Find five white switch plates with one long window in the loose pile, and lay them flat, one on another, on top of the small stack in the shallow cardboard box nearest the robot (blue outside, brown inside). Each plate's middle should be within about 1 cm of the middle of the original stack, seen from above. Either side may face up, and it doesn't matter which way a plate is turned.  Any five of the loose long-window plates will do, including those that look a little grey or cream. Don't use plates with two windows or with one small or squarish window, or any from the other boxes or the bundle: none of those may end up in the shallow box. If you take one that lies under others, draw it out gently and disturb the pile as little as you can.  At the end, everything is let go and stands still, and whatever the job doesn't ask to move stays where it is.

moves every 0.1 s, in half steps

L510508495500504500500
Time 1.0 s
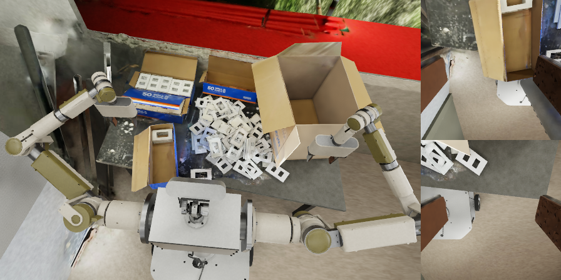C563 R617753353501600502600499490084 L407757396501600500600499496084

L523518490500512502500
L547534480498524504500
L568550470497534506500
L585566463497544506500
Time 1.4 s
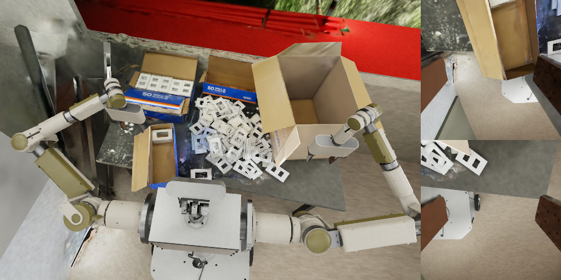C563 R617753353501600502600499490084 L418764392499600498598501479084

L599574458495550506500
L604578453495552506500
L604580453496552502500
L604578451496550500500
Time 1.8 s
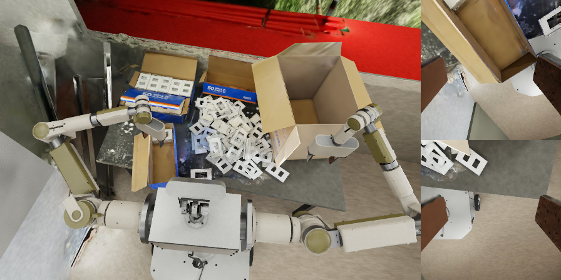C563 R617753353501600502600499490084 L439779385496600497585502447084

L604578451498550500500
L604578451500552498500
L604578451500552494500
L604578451501552492500
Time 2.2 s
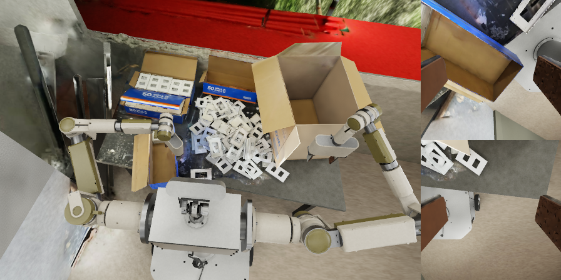C563 R617753353501600502600499490084 L460795377498600499561500420084

L604578449503552492500
L604580447505552492500
L604580447507552489500
L592592452505548490500
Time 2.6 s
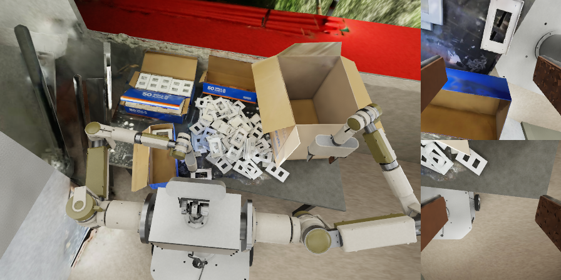C563 R617753353501600502600499490084 L481812369505600504528502404084

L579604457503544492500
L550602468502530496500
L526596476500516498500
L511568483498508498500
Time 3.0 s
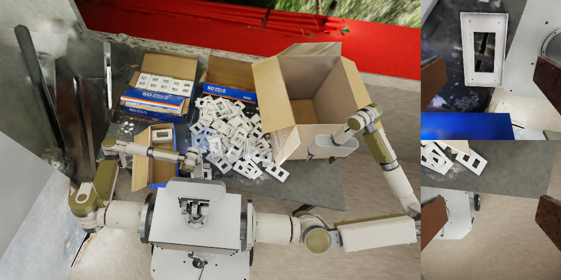C563 R617753353501600502600499490084 L490833365508600504511503401084

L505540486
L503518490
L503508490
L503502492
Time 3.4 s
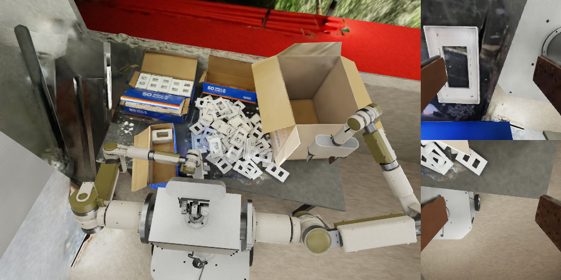C563 R617753353501600502600499490084 L490837364508600503510503401084

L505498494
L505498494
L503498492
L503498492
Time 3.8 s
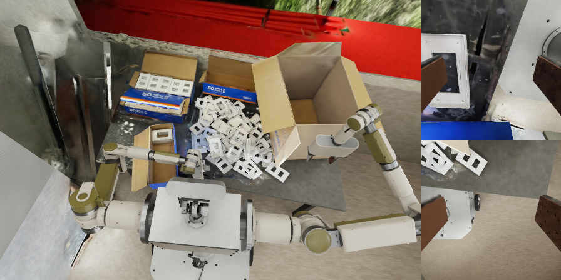C563 R617753353501600502600499490084 L490837365508600503510503401084

L503498494
L505498494
L505498494
L503498494
L503498492
L503498492
L503498494
L503498494
L498500500500504500460
L493502509500504500460
L482506526498504498468
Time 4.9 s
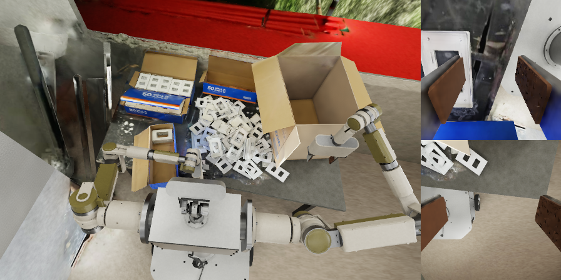C563 R617753353501600502600499490084 L489838367508600503509502400043

L473510536498504498484
L473526534498504500494
L480538526
L489536513
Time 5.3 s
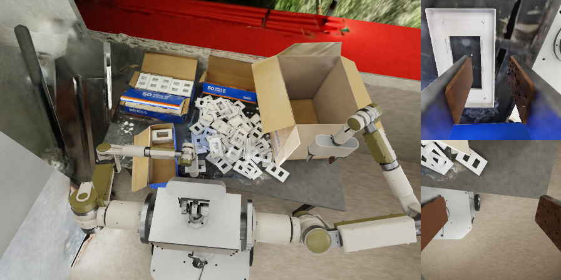C563 R617753353501600502600499490084 L483843374508600502508501400033

L498532500
L503522494
L505516492
L505508492500504498467
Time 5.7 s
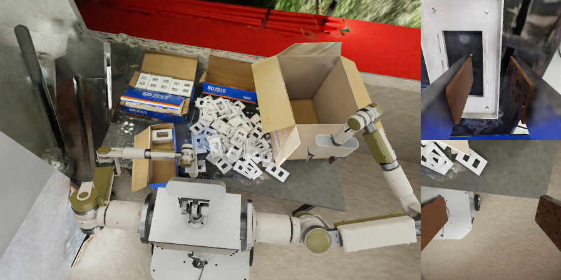C563 R617753353501600502600499490084 L483848375508600501508501400024

L505502492500504498467
L505500494500502500485
L505498494500502500485
L505498492500504498485
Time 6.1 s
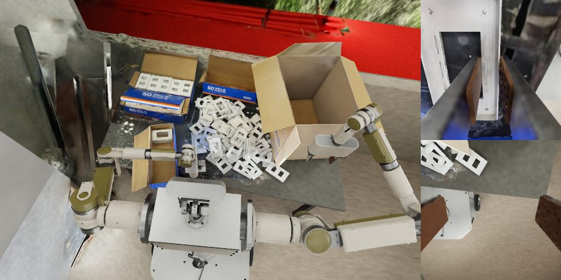C563 R617753353501600502600499490084 L483848375508600502508501400015

L505498492
L503498494
L505498494
L505498494
L505498494
L505498494
L505498494
L505498494
L505498492
L505498494
L505488494
L505476494
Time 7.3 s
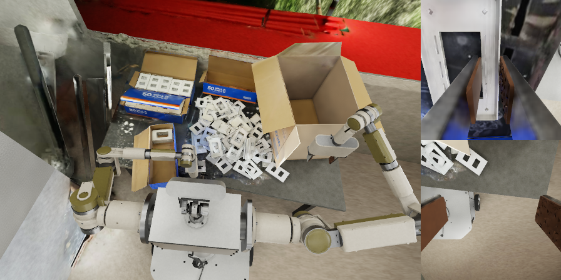C563 R617753353501600502600499490084 L483848375508600501508500400015

L505452494
L505432494
L500402500
L494380504
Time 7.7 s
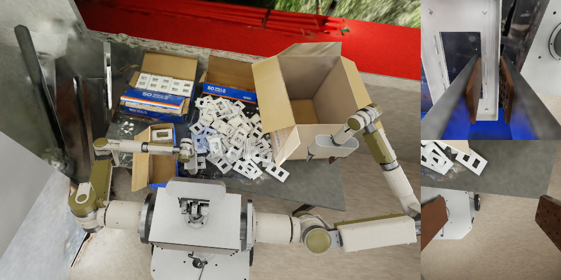C563 R617753353501600502600499490084 L482832375509600500508500400015

L467398533
L442426555502500500490
L420462577
L407486588
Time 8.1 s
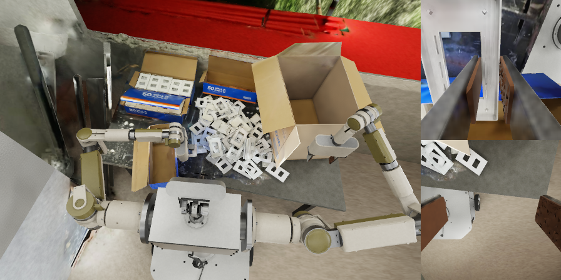C563 R617753353501600502600499490084 L469819388508600501508500400015

L399498591
L399500591500498500490
L399502591
L401502589
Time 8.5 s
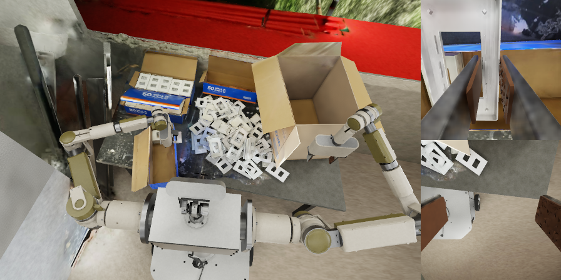C563 R617753353501600502600499490084 L447819408508600501509500400015

L414512577
L429522566500500500490
L459528536
L483530511
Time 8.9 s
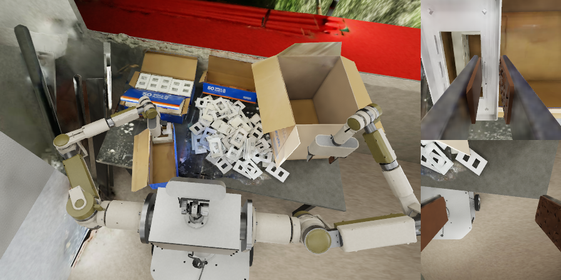C563 R617753353501600502600499490084 L433822421508600501512501401015

L500520500
L506510496
L506504496
L505502494
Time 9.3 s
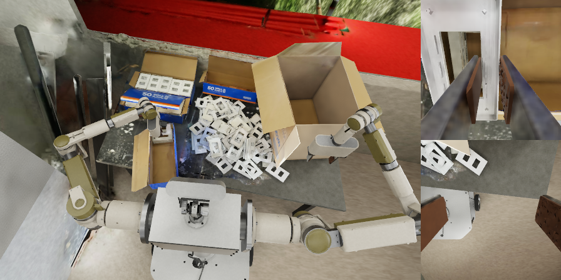C563 R617753353501600502600499490084 L433824421508600501511500401015

L505500494
L506500496
L508502495
L507502493
L505500494
L506500496
L506502496
L506502496
L508500495
L507500493
L504500496
L504502498
L504502498
hold
L504500496
L504500496
hold
L502512500
L504522502
L504538500
L504550500498500502490
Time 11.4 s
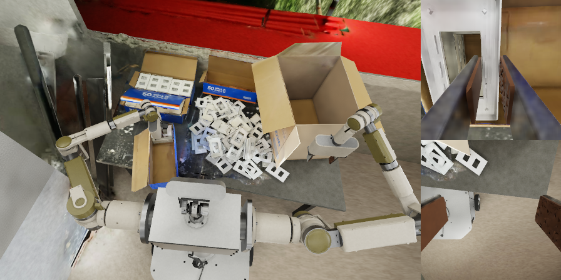C563 R617753353501600502600499490084 L434830421508600501511500401016

L502544498
L504534496
L502522498
L502514498
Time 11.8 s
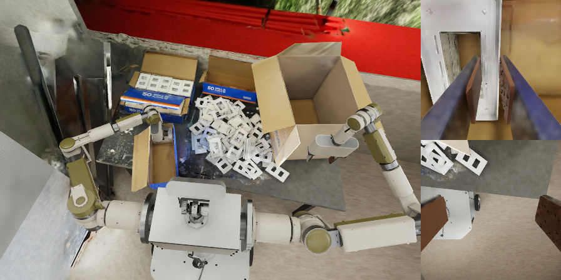C563 R617753353501600502600499490084 L434836421507600500511499401016

L502508498500500500514
L502504498500500500514
L502502500500500498507
L502500500
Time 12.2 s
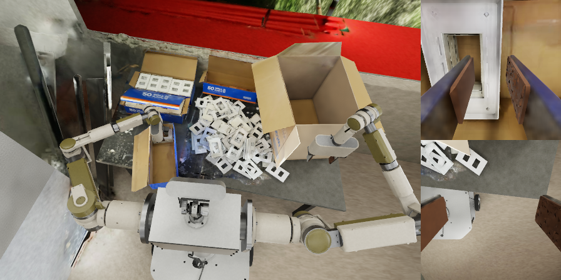C563 R617753353501600502600499490084 L434837421508600501511500401029

hold
hold
L500486498
L500472498
L504442500
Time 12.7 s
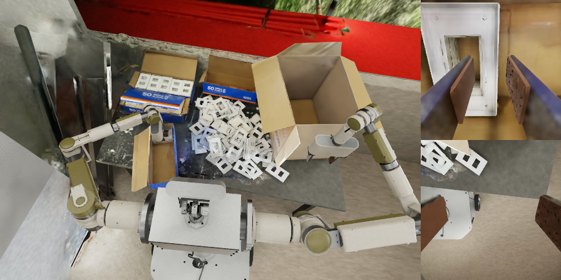C563 R617753353501600502600499490084 L435833420508600500511499401029

L506412501
L534406503503490494507
L560410503505480490507
L596444502507474485509
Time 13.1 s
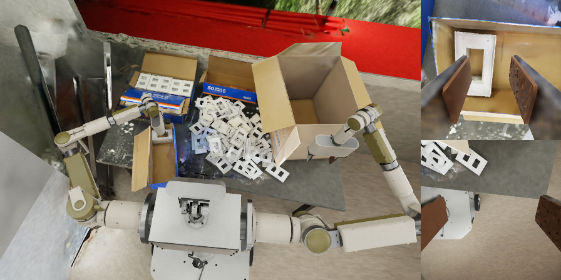C563 R617753353501600502600499490084 L443815422513599504523501403038

L627476502510468481507
L636494497510466481509
L636500497511466483507
L638500497513466485509
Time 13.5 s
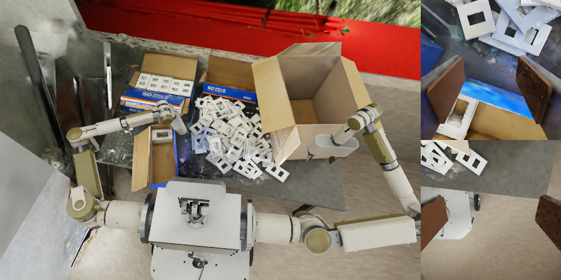C563 R617753353501600502600499490084 L471813423523596518549504413051

L640500494515468485507
L640500494515468485509
L640502494517468487507
L642502494517468489509
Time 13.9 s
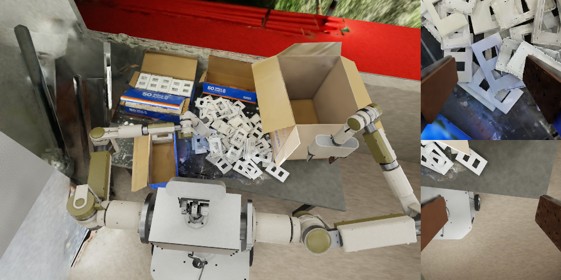C563 R617753353501600502600499490084 L497813423527590534568507427063

L644502492517468489507
L644500494517468489509
L644502490517470491507
L626512490512480495509
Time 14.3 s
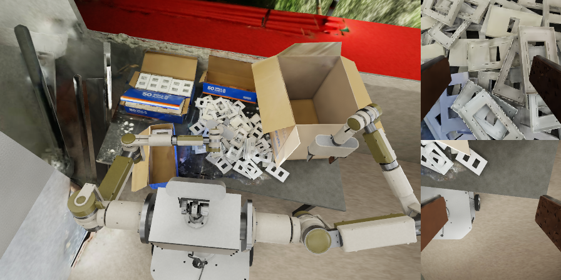C563 R617753353501600502600499490084 L529813424522582553586510450078

L609522487506492498507
L565526491
L531528491
L512518497
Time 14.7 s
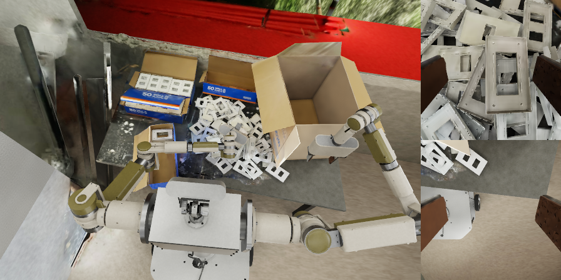C563 R617753353501600502600499490084 L540818422521581555588510453083

L502508498
L500502498
hold
hold
hold
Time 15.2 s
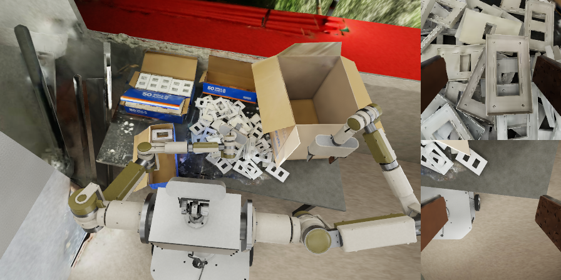C563 R617753353501600502600499490084 L540819422520581555588510453083

L502510504508500503460
L505520508517500507460
L506530505521502506469
L506532505523502508485
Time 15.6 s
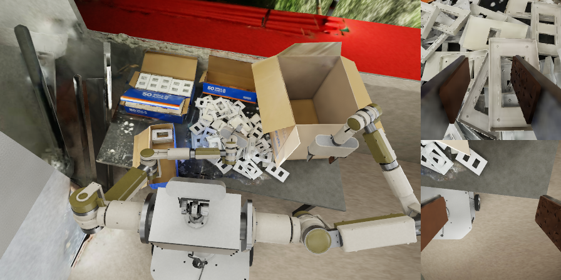C563 R617753353501600502600499490084 L541823425517574565587520455036

L502534504514500505493
L502534502
L498528502
L498522500
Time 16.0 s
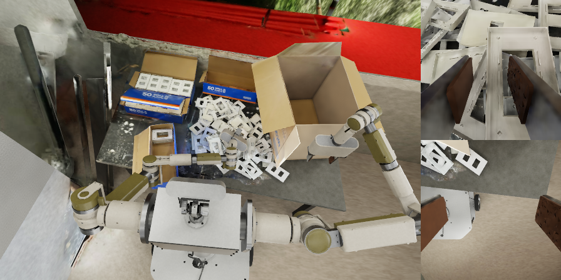C563 R617753353501600502600499490084 L540829426516571568586523455032

L498512500500500502467
L498504500500500502467
L502500500500500500485
L502500500500500500485
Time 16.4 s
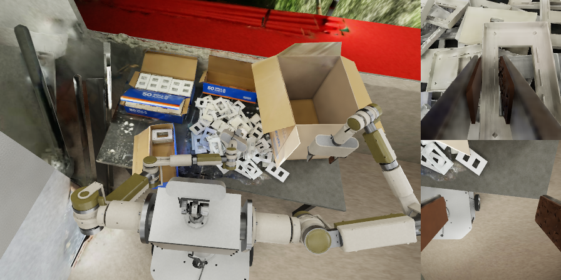C563 R617753353501600502600499490084 L540830426516571568586524456015

L500500500500500500485
hold
hold
hold
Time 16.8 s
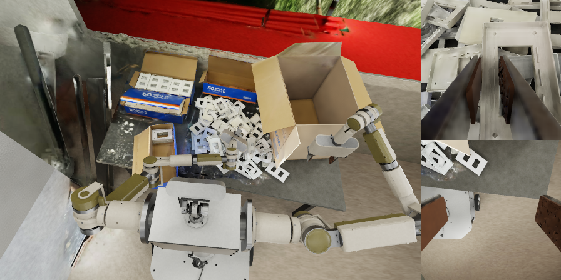C563 R617753353501600502600499490084 L540830426516571568586524456015

hold
hold
hold
hold
L496488502
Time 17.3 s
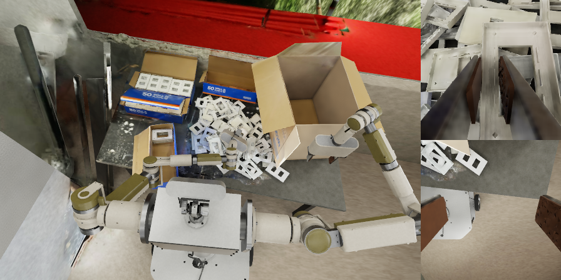C563 R617753353501600502600499490084 L540830426516571568586523455015

L494478502
L492460501
L490442503
L458450501500488498490
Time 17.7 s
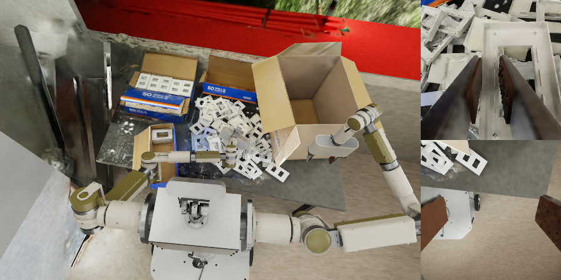C563 R617753353501600502600499490084 L538822425515572568587523457015

L426466500500476498490
L406484502498456496490
L398494500498440494490
L400498498498436494490
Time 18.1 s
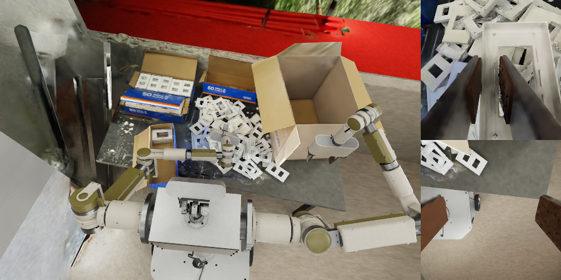C563 R617753353501600502600499490084 L517819425492573568598520490015

L401500496498436494490
L403498496500436494490
L404498498500436494490
L402498498500436494490
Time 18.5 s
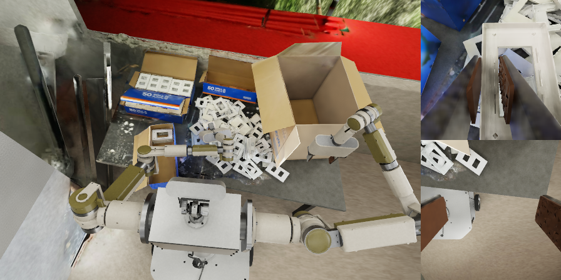C563 R617753353501600502600499490084 L496819424464574557591515538015

L400498498501434494490
L402498498503434494490
L402498498503434494490
L400498498503434494490
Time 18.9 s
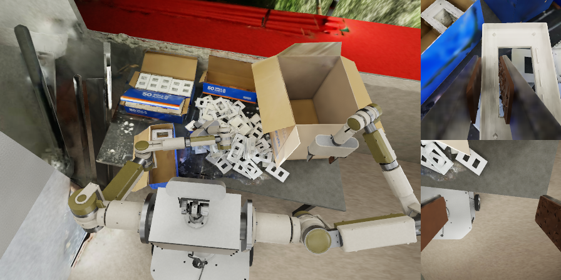C563 R617753353501600502600499490084 L475819422445576535563510577015

L398498498504434496490
L398498498506434498490
L400498498506434498490
L396500499506434498490
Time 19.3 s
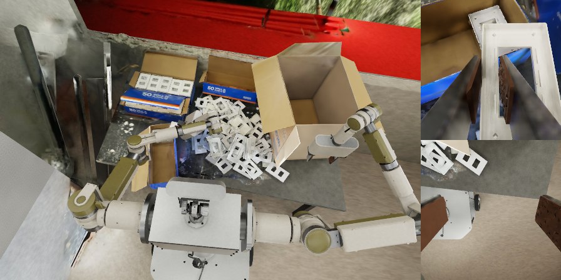C563 R617753353501600502600499490084 L454819421436577508518505598015

L392502499506436498490
L400512498504458498490
L410520499502478500490
L444524501500490500490
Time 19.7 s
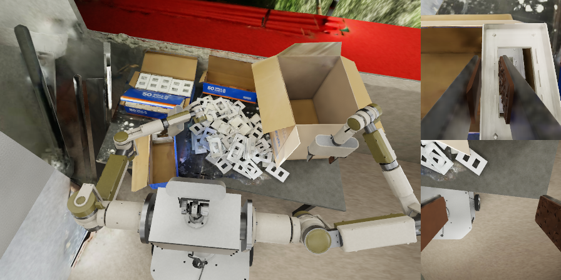C563 R617753353501600502600499490084 L434820422437577492489502599015

L474526500
L492518499
L498508498
hold
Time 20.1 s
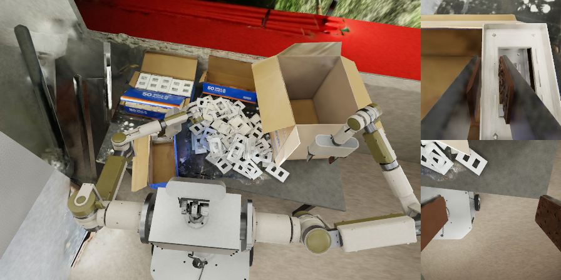C563 R617753353501600502600499490084 L432823421437577491488502599015

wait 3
L498510500
L498518500
L498532498502500500490
L500544498
